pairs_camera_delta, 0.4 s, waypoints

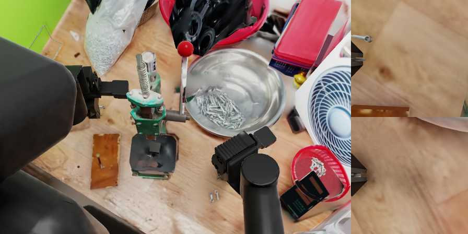R 140 165 952, 0 43 90, 53 77 -37, 5. L -255 -9 1038, 1 43 90, 3 90 -43, 5. Camera 947, 0 -43 -90

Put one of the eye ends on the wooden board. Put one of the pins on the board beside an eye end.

R: position x=+0 y=-13 z=-24 grip=-5 | L: position x=+1 y=-12 z=-24 rotation rx=-0.1 ry=+0.0 rz=-0.1 grip=-5
